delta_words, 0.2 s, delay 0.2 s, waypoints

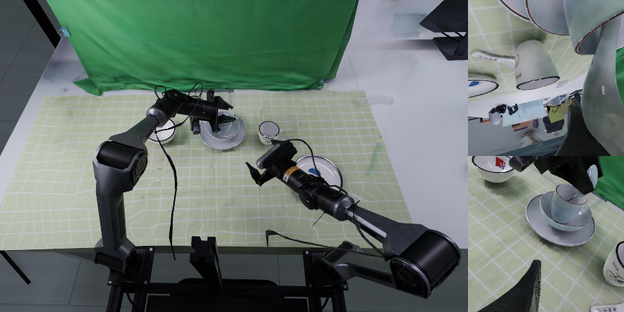R 104 711 400, -49 46 74, 74 -23 63, 98. L 4 737 573, 78 56 27, -17 -23 96, 38. Camera 880, 2 87 48, 100 -3 0

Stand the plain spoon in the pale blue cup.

R right 1 tipaway 0 open 1 L down 5 tipleft 1 close 38
